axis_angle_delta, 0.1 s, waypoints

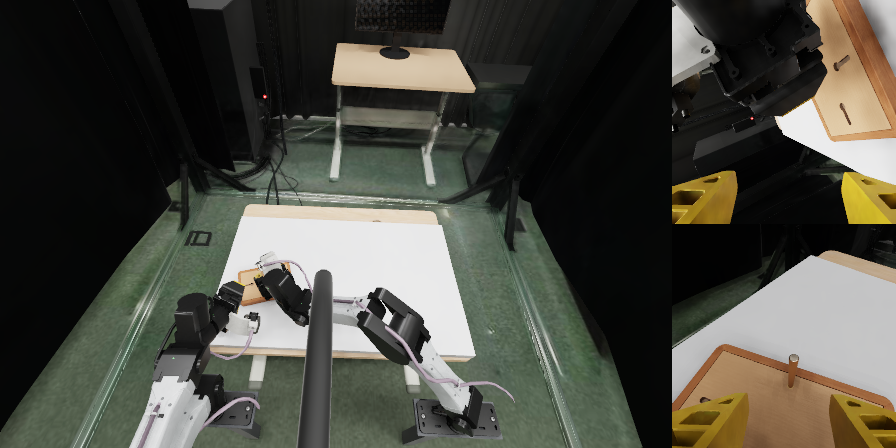R 354 227 108, 74 55 -39, 60 -80 1, 41. L 244 278 164, 85 -21 -48, -41 30 -86, 53. Camera -117 21 914, 64 0 -76, 3 -100 3

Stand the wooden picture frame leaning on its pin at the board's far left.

right position: 0.1 0.0 -0.3; rotation: -0.03 -0.92 -0.39 0.2; gripper: 4.0
left position: 0.0 -0.2 0.1; rotation: -0.02 -0.40 -0.92 0.9; gripper: 5.2
